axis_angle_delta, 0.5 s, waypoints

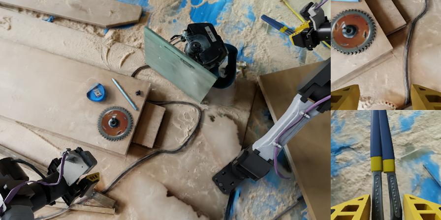R 243 -671 96, 66 10 -74, 17 -99 2, 29. L 283 156 178, 5 -60 -80, -99 -10 1, 47. Camera 149 -9 770, 22 -16 -96, -61 -79 -1

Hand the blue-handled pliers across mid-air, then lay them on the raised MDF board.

right position: 0.9 1.9 1.1; rotation: 0.97 0.23 -0.12 1.0; gripper: 1.8
left position: -0.1 0.0 0.1; rotation: 0.95 0.16 -0.26 0.4; gripper: 4.8
